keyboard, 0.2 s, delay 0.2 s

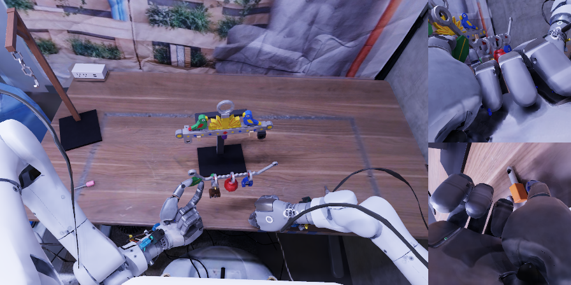R 158 863 332, 0 80 60, 100 2 -4, 31, tips -50 -144 240, -46 -182 239, -19 -135 143, 4 -133 146, 21 -137 140. L -50 659 338, 50 -67 55, 76 65 10, 22, tips -78 151 215, -80 184 217, -35 141 113, -14 141 110, 7 145 107. Camera 881, 0 81 58, 100 0 0

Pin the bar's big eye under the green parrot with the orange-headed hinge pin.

R> a1 f1 x17 thumb 3 -5 -2 index 2 5 -2 L> x22
